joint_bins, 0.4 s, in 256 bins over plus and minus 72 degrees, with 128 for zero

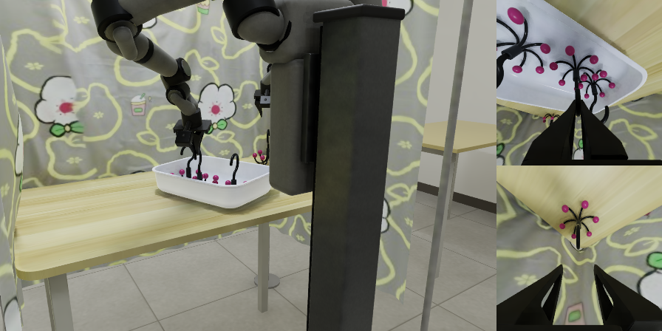R joints -78 23 -88 -35 -27 -34 -45, 582 -294 203, 24 -20 -95, 63 77 0, 51. L joints -57 52 -73 -112 -98 -50 -20, 384 104 138, 24 -20 -95, 64 77 0, 8. Camera -679 560 392, 83 -50 -25, -52 -86 0

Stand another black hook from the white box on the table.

128 128 128 128 128 128 128 148 120 129 129 124 139 124 124 0
